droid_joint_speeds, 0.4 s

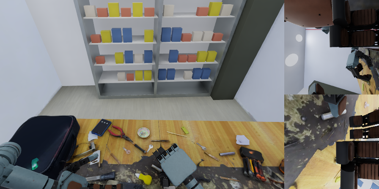R joints 122 -72 -14 98 100 67 94, 351 -87 44, 30 1 -95, -94 -17 -30, 27, tips -73 -77 105, -74 -112 111, -53 -125 110, -14 -81 61, 5 -92 52. L joints -122 -37 -38 123 -84 -61 33, 249 131 190, 22 -76 61, -40 -64 -65, 147, tips -82 47 121, -117 209 88, -92 223 82, -12 82 61, 8 92 53. Torso joints 138. Base. Camera 56 2 666, 79 0 -61, -1 -100 0

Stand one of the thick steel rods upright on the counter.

[-0.36, -0.75, 0.12, -0.51, 0.11, 0.82, -0.56, 0.80, 0.000, 0.000, 0.000, 0.000, 0.000, 0.000, 0.000, 0.000, 0.000, 0.000, 0.000, 0.000, 0.000, 0.000, 0.000, 0.00, 0.00, 0.00, 0.00, 0.00, 0.00, 0.00, 0.00, 0.000, 0.000, 0.000, 0.000, 0.000, 0.000, 0.000, 0.000, 0.000, 0.000, 0.000, 0.000, 0.000, 0.000, 0.000, 0.000, 0.000, 0.000, 0.000]
